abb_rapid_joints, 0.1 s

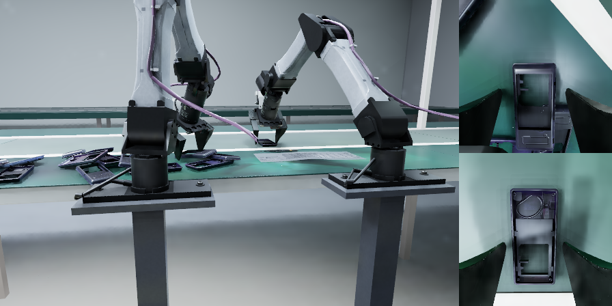R joints 11 134 100 -19 7 8, 552 -139 18, 61 0 -79, 0 -100 1, 75. L joints -19 100 56 -25 -23 -59, 344 154 24, 43 27 -86, 67 -74 10, 86. Camera -536 176 192, 97 -16 -20, -16 -99 0
T_ROB_R: MoveAbsJ [10.8,133.7,100.3,-19.2,7.0,8.5], vmax, fine, tool0;
T_ROB_R: g_MoveTo 74.9;
T_ROB_L: MoveAbsJ [-19.0,100.5,55.5,-24.8,-23.0,-58.5], vmax, fine, tool0;
T_ROB_L: g_MoveTo 85.9;

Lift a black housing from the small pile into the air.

T_ROB_R: g_MoveTo 75.6;
T_ROB_L: g_MoveTo 44.2;
